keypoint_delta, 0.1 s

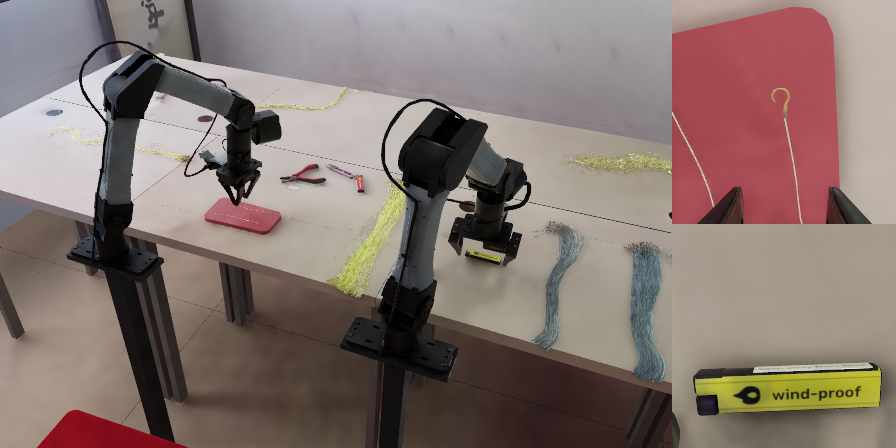R 327 821 1053, 9 97 22, 92 1 -39, 98. L -238 800 1260, -8 100 2, 51 2 86, 36. Camera 845, 0 57 82, 100 0 0

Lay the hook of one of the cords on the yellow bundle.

R500503501502500501502500502 L496517505499500498505501505
